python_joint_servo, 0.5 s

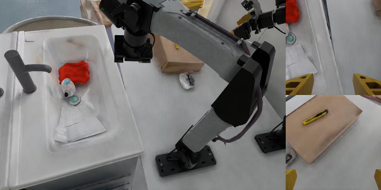R joints -3 92 77 -38 -32 -33, 417 -125 214, 55 51 -66, 67 -74 -2, 94. L joints 35 85 87 -75 16 42, 278 338 231, 39 -4 -92, -15 -99 -2, 47. Camera -169 448 670, 56 -21 -80, -23 -97 9
right.servo_j([-0.044, 1.601, 1.352, -0.656, -0.552, -0.572])
right.gripper.move(0.094)
left.servo_j([0.612, 1.476, 1.526, -1.311, 0.274, 0.727])
left.gripper.move(0.047)

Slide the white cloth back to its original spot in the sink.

left.servo_j([0.604, 1.483, 1.540, -1.325, 0.288, 0.727])
left.gripper.move(0.048)
